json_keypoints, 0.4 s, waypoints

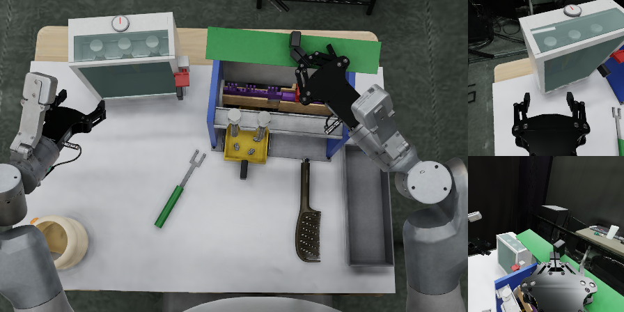R 475 -53 377, 73 68 7, 66 -72 22, 1. L 468 331 172, 78 -21 -58, -27 -96 -1, 69. Camera 176 40 1036, 22 0 -98, 1 -100 0
{"right": {"points": [388.0, -134.8, 367.6, 468.4, -45.3, 374.3, 482.3, -60.7, 378.9]}, "left": {"points": [374.3, 356.8, 242.0, 456.4, 288.3, 171.6, 480.3, 374.5, 172.3]}}

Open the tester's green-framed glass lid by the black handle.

{"right": {"points": [441.2, -144.5, 406.8, 517.3, -51.1, 403.6, 533.5, -66.9, 406.0]}}
